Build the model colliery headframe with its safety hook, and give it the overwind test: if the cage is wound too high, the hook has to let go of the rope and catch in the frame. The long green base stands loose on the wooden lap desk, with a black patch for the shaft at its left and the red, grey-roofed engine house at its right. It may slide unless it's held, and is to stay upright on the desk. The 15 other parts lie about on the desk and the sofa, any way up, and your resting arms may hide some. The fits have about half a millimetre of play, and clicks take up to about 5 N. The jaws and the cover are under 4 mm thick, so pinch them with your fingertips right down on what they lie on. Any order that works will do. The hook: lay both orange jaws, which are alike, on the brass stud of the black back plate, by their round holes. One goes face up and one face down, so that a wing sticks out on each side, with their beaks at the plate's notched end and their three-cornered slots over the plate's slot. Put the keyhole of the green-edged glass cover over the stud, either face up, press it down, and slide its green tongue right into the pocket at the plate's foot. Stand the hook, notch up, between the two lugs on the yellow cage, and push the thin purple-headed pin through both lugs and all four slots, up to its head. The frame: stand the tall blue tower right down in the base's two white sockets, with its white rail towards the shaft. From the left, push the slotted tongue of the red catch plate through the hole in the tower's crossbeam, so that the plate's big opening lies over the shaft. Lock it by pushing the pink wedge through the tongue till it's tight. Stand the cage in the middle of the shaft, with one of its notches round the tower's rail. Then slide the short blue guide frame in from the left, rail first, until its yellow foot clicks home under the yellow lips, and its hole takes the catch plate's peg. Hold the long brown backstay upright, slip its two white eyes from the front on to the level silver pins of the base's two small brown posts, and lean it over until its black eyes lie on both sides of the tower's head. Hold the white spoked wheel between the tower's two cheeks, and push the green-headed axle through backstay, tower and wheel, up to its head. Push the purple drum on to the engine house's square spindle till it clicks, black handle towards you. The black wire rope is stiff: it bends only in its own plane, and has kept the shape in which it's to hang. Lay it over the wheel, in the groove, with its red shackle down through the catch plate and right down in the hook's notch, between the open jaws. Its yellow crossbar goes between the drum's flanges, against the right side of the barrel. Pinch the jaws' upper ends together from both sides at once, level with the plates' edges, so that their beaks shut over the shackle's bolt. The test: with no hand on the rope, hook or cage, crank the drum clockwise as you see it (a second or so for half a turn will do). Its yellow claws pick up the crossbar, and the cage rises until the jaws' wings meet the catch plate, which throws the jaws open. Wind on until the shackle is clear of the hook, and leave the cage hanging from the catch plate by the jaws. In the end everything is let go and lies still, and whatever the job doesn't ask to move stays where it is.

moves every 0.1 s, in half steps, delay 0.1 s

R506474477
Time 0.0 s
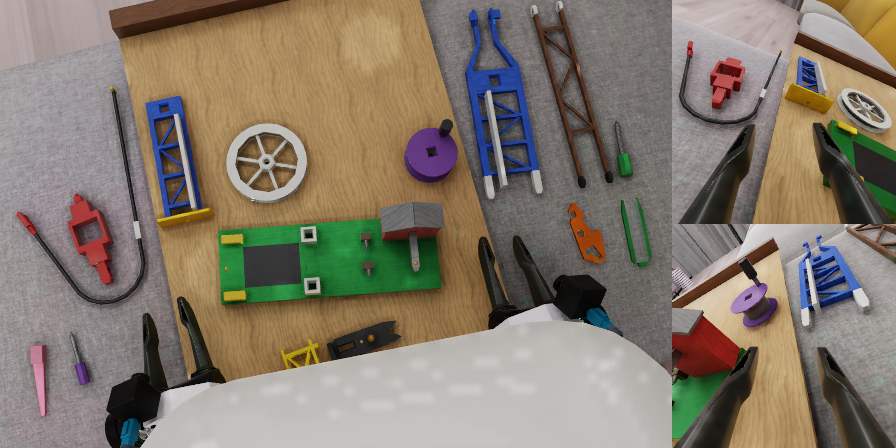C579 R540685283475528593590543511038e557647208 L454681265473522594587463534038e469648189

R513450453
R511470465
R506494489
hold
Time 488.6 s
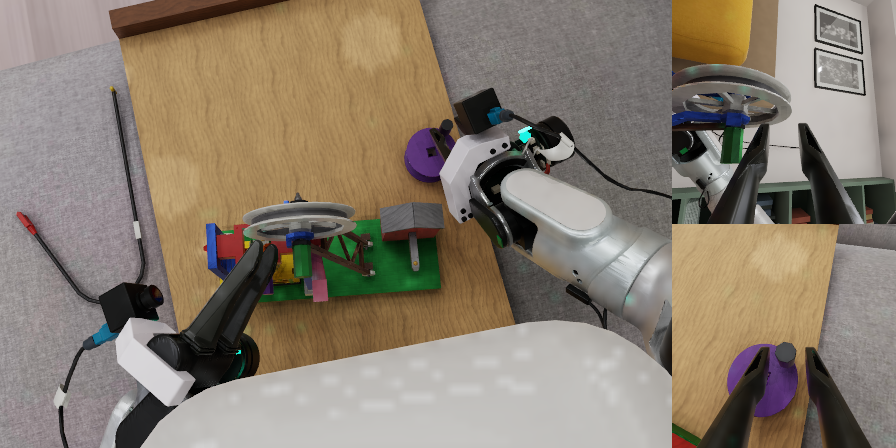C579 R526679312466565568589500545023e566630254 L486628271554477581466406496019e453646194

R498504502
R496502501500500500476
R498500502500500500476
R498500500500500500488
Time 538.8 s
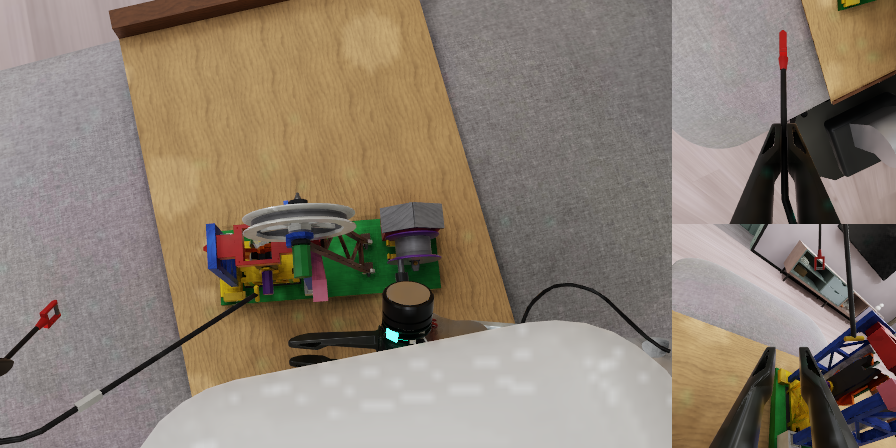C579 R487665253401511508500438578015e567640242 L432644250521598499597479485004e419597202

L505498507
L503498507498502498497
L503498505
L503498505
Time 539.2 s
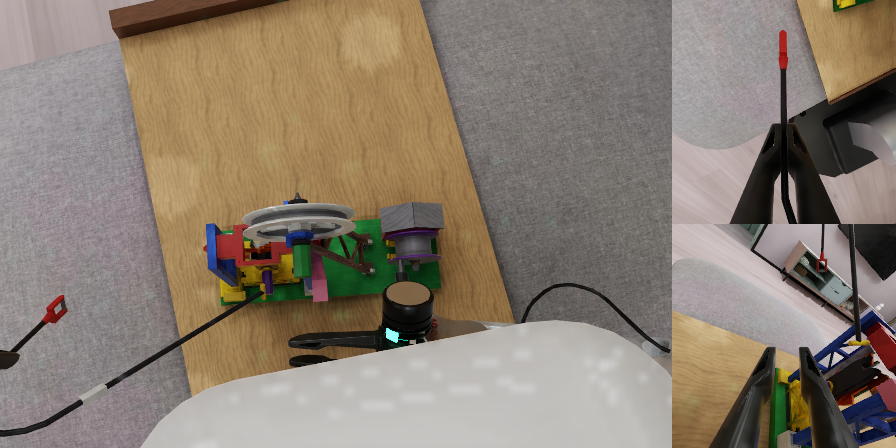C579 R487665253401511508500438578015e567640242 L433644251522598497596478483004e419598204

L503498505
L503498505498502500497
L503498505
L505498505
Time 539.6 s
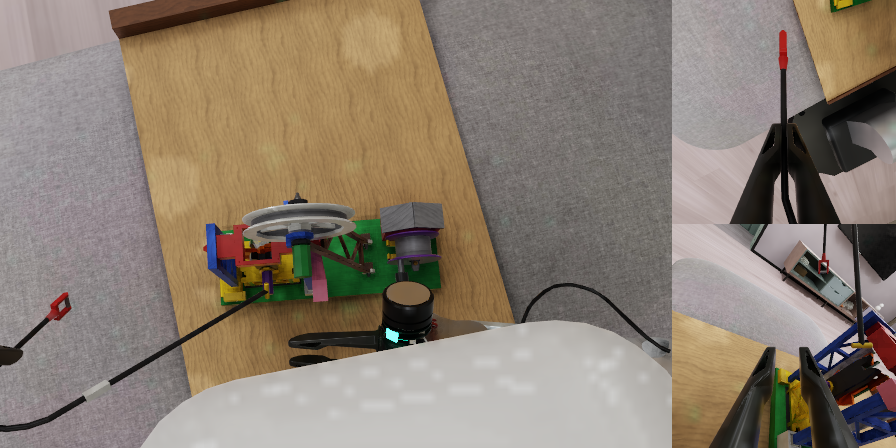C579 R487665253401511508500438578015e567640242 L434644252522598496596478483004e419598205

L503498505
L503498505498502500497
L503498505
L505498505
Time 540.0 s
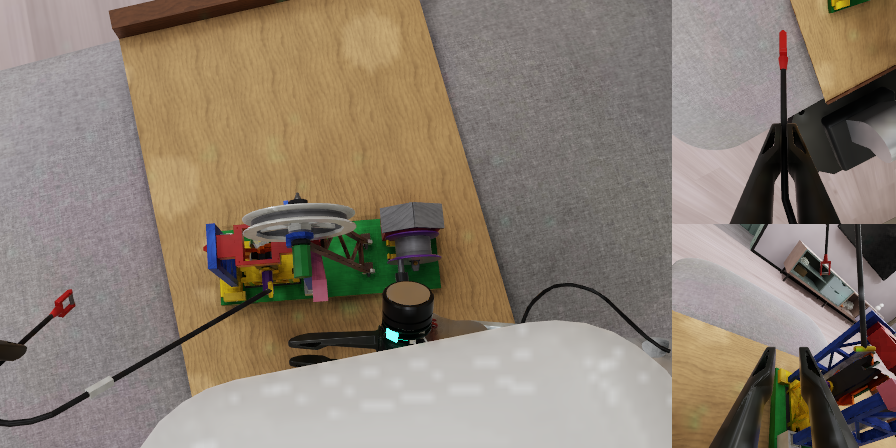C579 R487665253401511508500438578015e567640242 L435644253522597495596478482004e420598206

L503498505500502498497
L502498502
hold
hold
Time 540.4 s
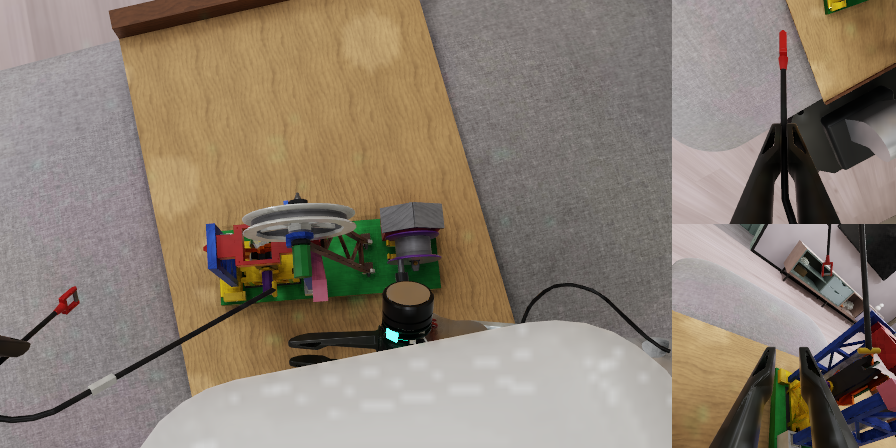C579 R487665253401511508500438578015e567640242 L435643253523597495595477481004e420598207

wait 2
L504510501
L509522497
L513528494
L509518495
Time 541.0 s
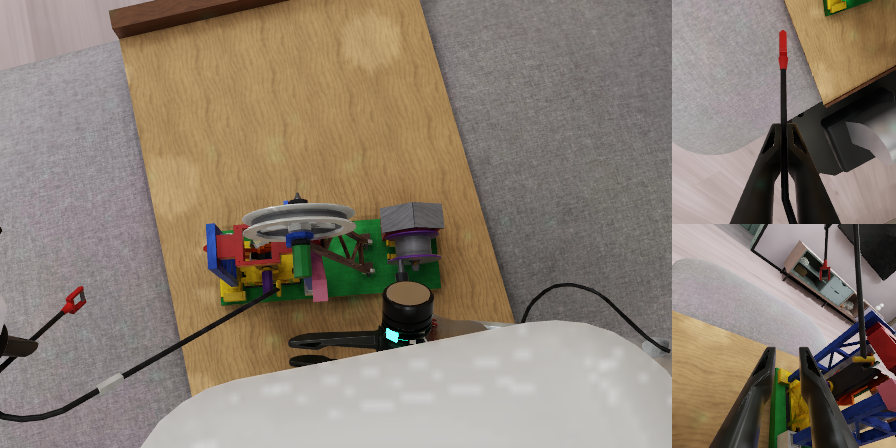C579 R487665253401511508500438578015e567640242 L436646253523597496595477481004e420599207

L507518497
L509526497
L511530496
L513528494
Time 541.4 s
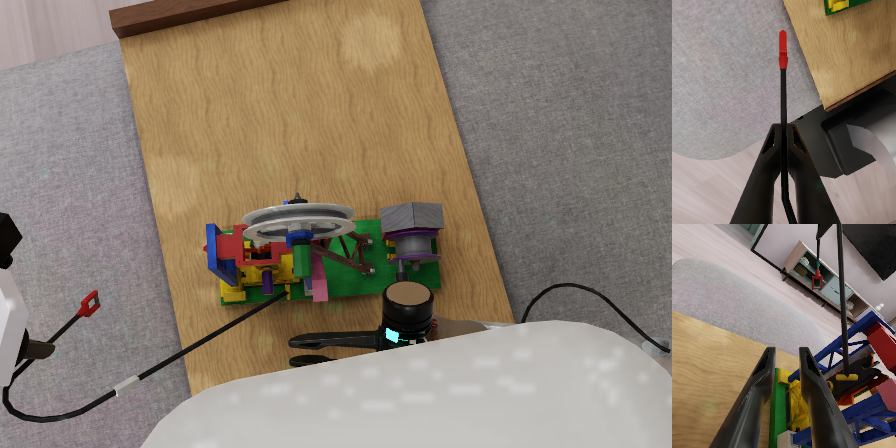C579 R487665253401511508500438578015e567640242 L438650253523597496595477481004e420600208

L513528494
L511528496
L511528496
L514526498
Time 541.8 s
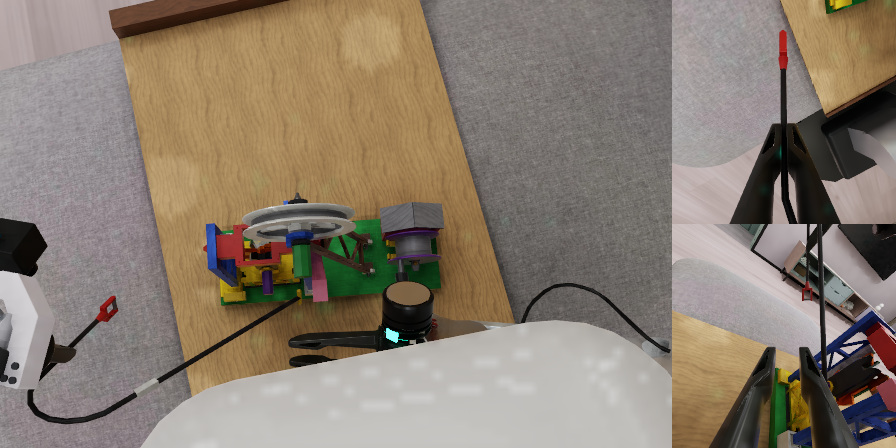C579 R487665253401511508500438578015e567640242 L441656252523597496595477481004e420602209

L518524499
L518524499
L518524501
L518524501
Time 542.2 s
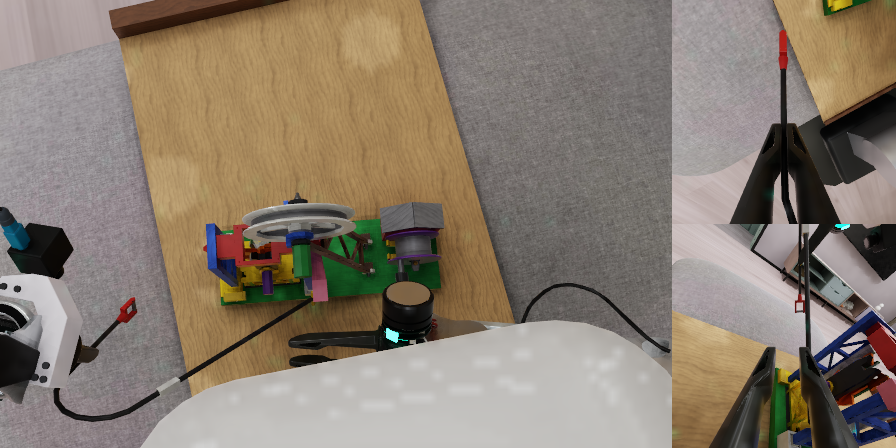C579 R487665253401511508500438578015e567640242 L444660253523597496595477481004e420604211

L516522500
L514520500
L516516502
L516514502
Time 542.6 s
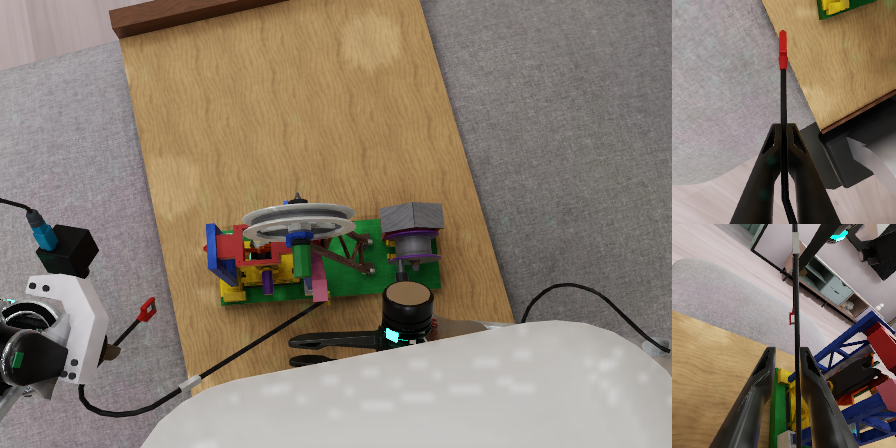C579 R487665253401511508500438578015e567640242 L448664253523597495595477481004e421606214

L514512504
L512510504
L512510502
L510508501
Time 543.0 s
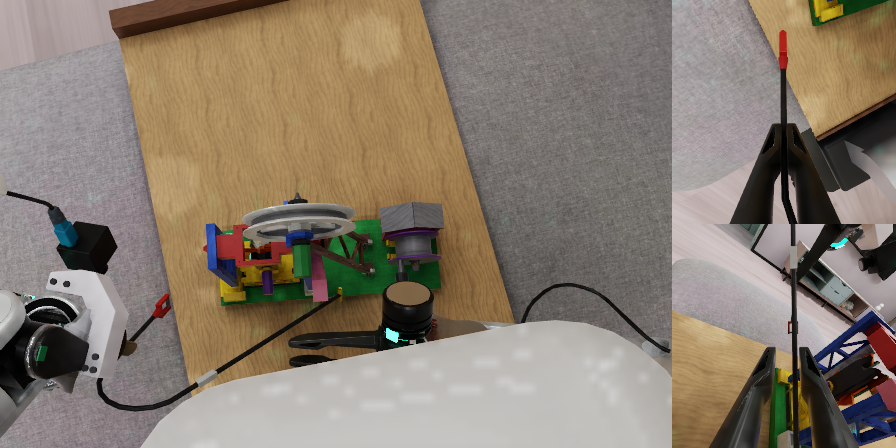C579 R487665253401511508500438578015e567640242 L450666254523597495595477481004e422607216

L508508501
L508508501
L508508501
L506506501
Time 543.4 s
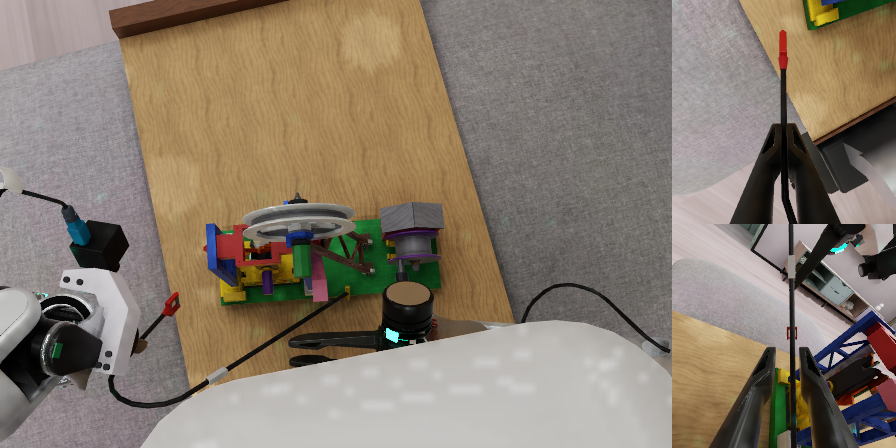C579 R487665253401511508500438578015e567640242 L452667255523597495595476481004e423608217

L504506501
L504506501
L504506501
L504504501
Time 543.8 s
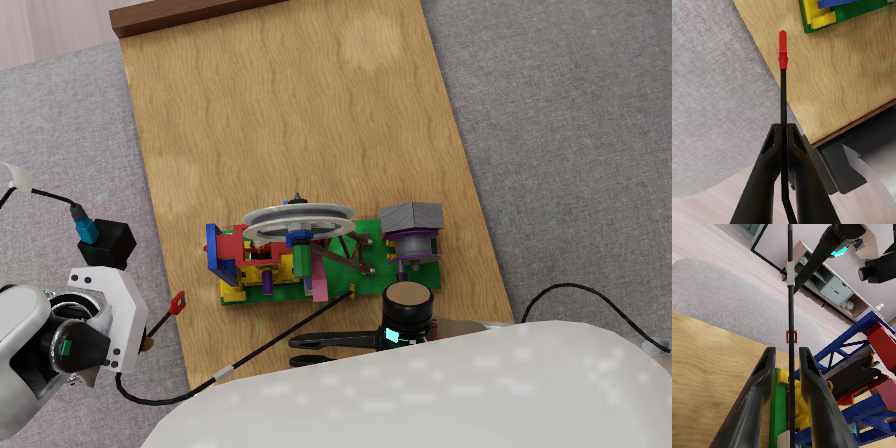C579 R487665253401511508500438578015e567640242 L454668255523597495595476481004e423609218

L504504501
L504504501
L504506501
L502506500
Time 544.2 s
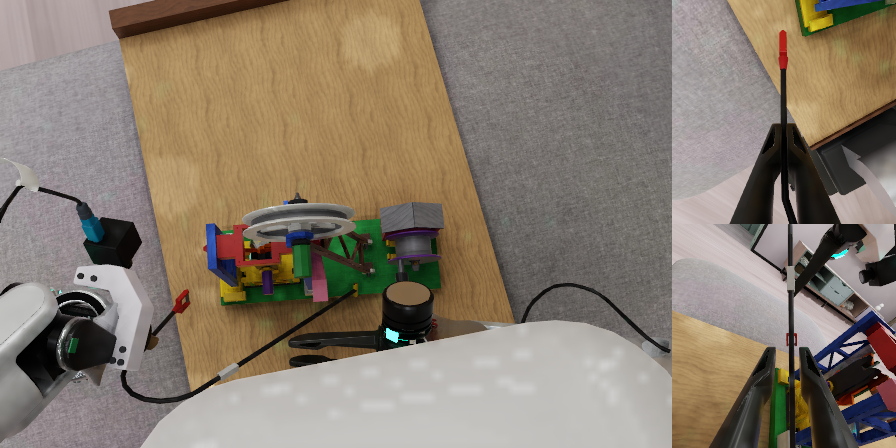C579 R487665253401511508500438578015e567640242 L455669256523597495595476481004e424609219

L502504500
L504504501
L504504501
L502506498
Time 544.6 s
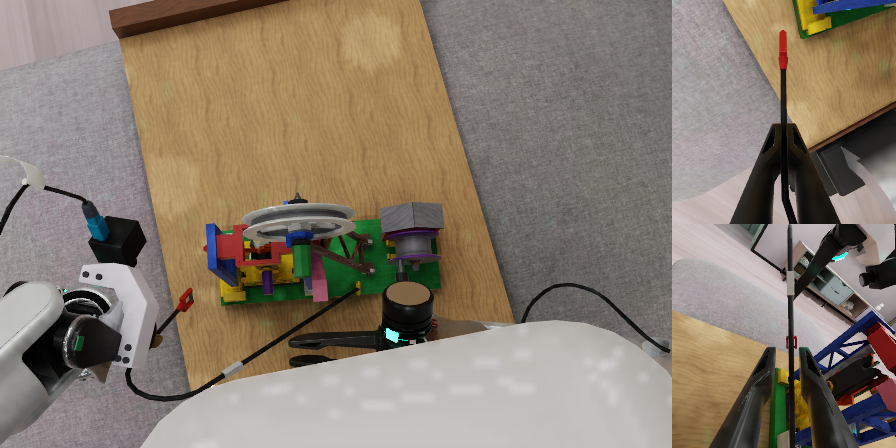C579 R487665253401511508500438578015e567640242 L455669256523597495595476481004e424610220

L502506498
L502504500
hold
hold
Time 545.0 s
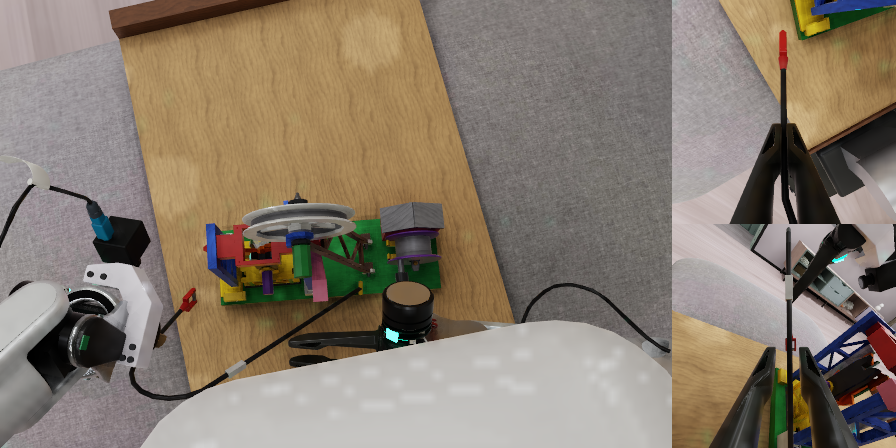C579 R487665253401511508500438578015e566640242 L456670256523597495595476481004e424610220

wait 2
R498500502
R498502502502498502500
R496502501
R495502503502500502500
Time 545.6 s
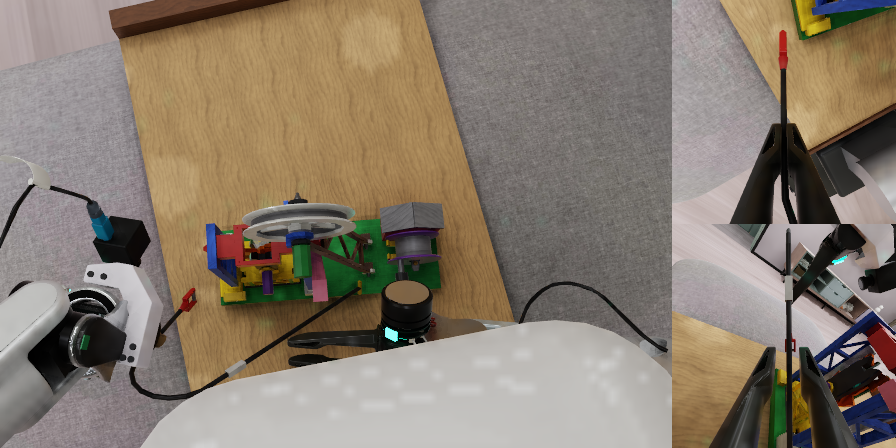C579 R487665254401510508499437578015e566640243 L456670256523597495595477481004e424610220

R496500501
R496500501502498502500
R496500501
R495502503502500502500
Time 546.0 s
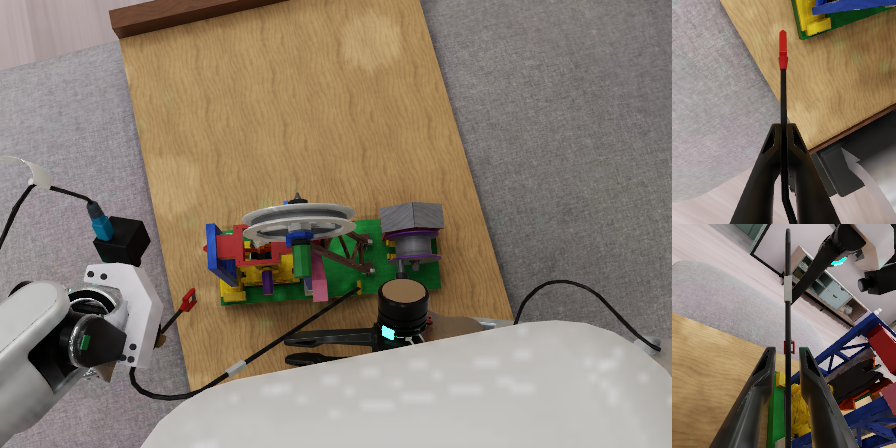C579 R486666254401509507500437577015e565640243 L456670256523597495595477481004e424610220

R494502501
R494500501502500502500
R496500501504498503500
R498500502
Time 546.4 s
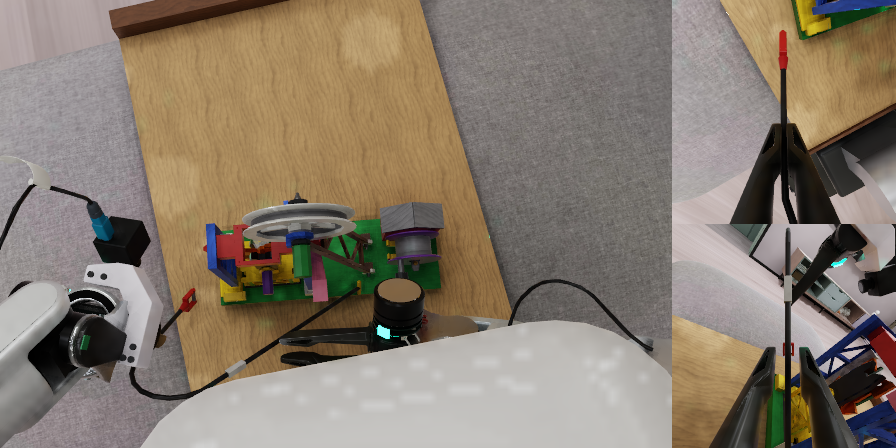C579 R485666254400507507500436577015e563641243 L456670256523597495595477481004e424610220

R496500501
R494500501
R494500501
R496502501
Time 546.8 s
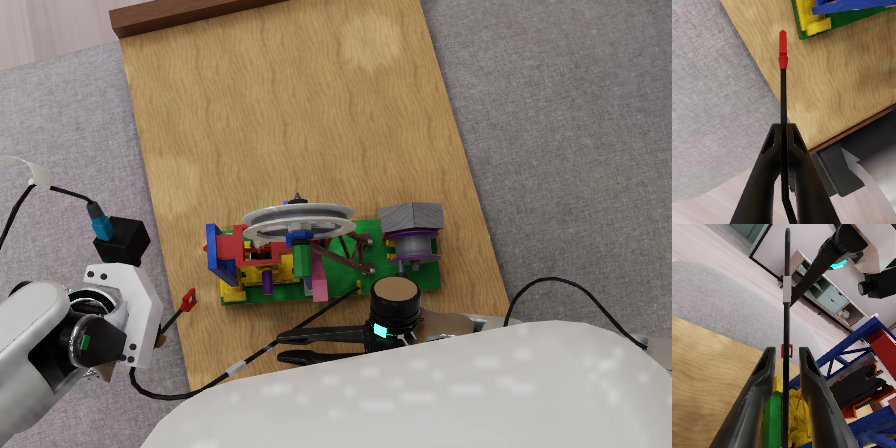C579 R484666254400507506500435576015e562641243 L456670256523597495595477481004e424610220

R496502499
R494500499
R494500499
R496500501
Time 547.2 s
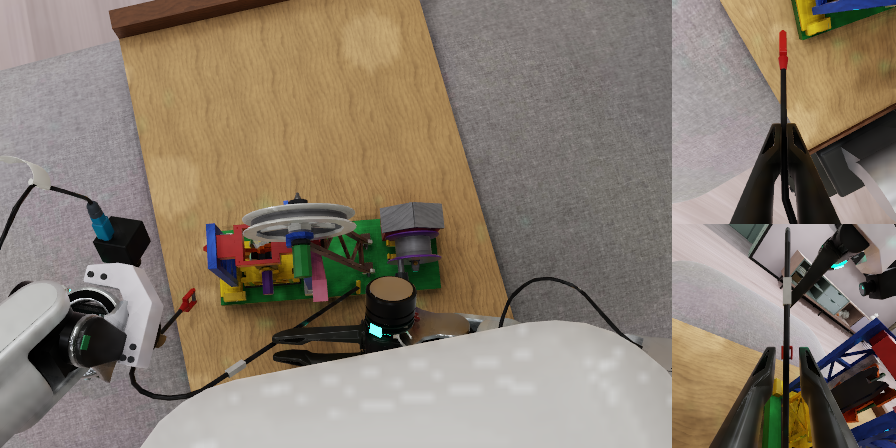C579 R483666254400507506501435576015e561641243 L456670256523597495595477481004e424610220

R496502501
R494502499
R494500499
R496500499
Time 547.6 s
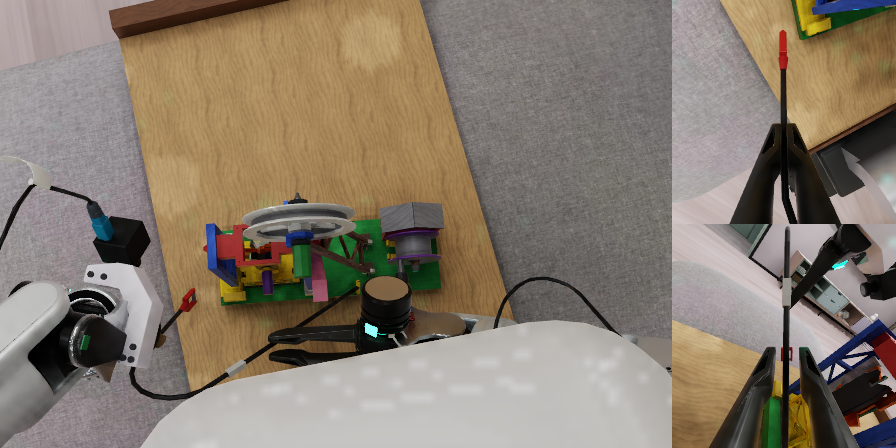C579 R482666255400507506501435576015e561641243 L456670256523597495595477481004e424610220

R496502501
R494502501
R494500499
R496500499
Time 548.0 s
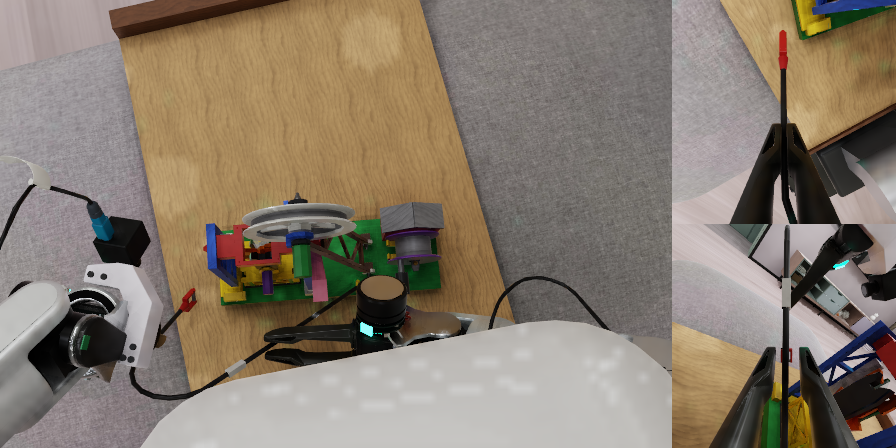C579 R481666255400507506501435576015e560641243 L456670256523597495595477481004e424610220

R498500500500500500484
R498500500500500500484
R500500500500500500495
hold
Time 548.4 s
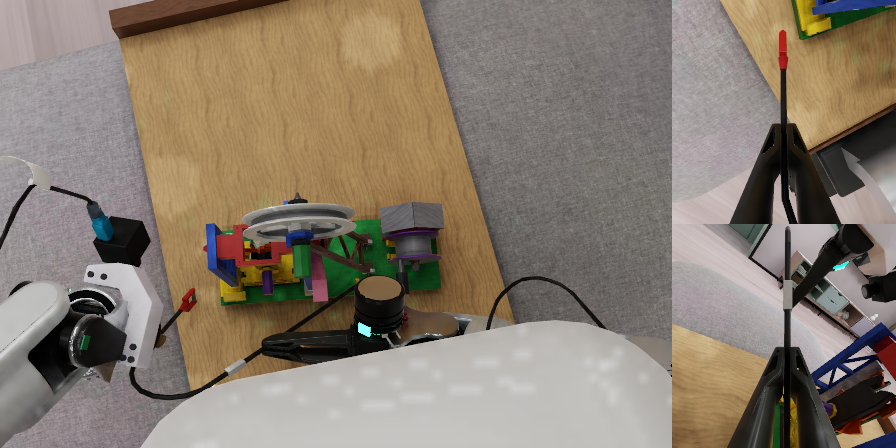C579 R481666255400506506501435576003e559641243 L456670256523597495595477481004e424610220

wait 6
L500500500500500500514
L500500500500500500509
L500500500500500500506
hold
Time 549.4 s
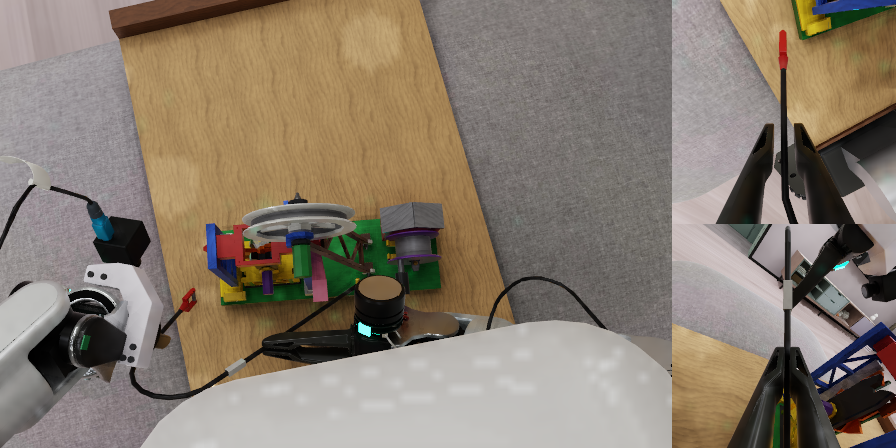C579 R481666255400507506501435576003e559641243 L456670256523597495595477481013e424610220

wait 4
L500496500
L498490500
L496480501
L493474503
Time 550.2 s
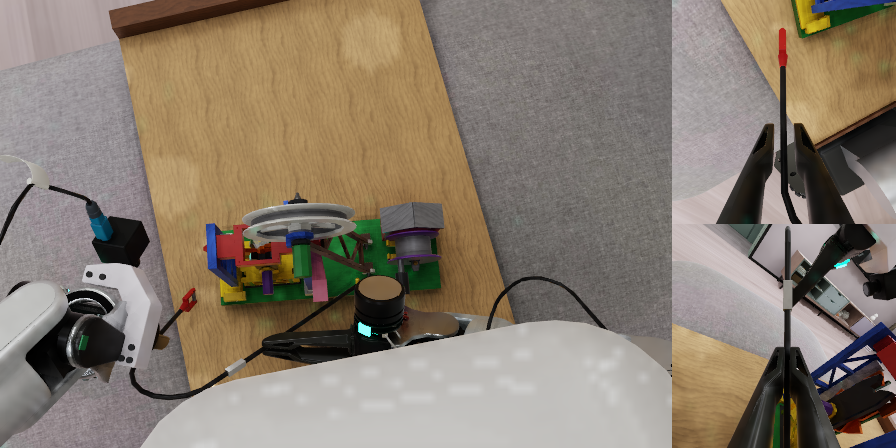C579 R481666255400507506501435576003e559641243 L456669256523597495595477481013e424610220

L493470503
L493470503
R499492492 L498484502
R498482484 L500494502
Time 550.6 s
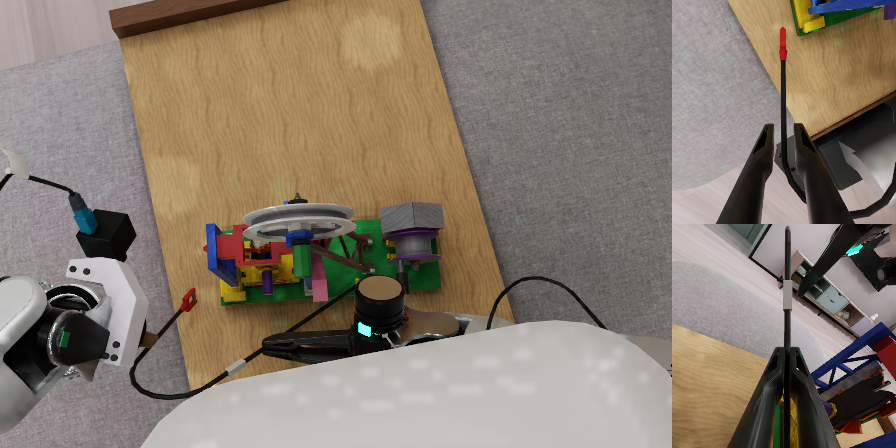C579 R481666254400506506501435576003e560641243 L454664256523597495595477481013e423607219

R500486484
R505484491
R510478498
R514476500
